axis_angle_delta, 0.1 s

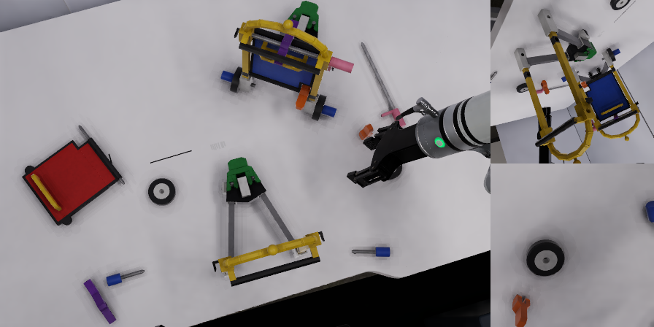R 343 -185 116, 14 42 -90, -71 68 21, 58. L 166 139 281, 66 -68 -32, 75 57 34, 28. Camera 163 50 978, 25 -7 -97, -27 -96 0

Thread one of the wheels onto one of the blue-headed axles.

right position: 0.9 -3.8 -3.2; rotation: -0.98 -0.18 0.05 11.0; gripper: 5.9
left position: 0.7 2.6 -1.8; rotation: -0.35 0.87 0.34 22.5; gripper: 2.9
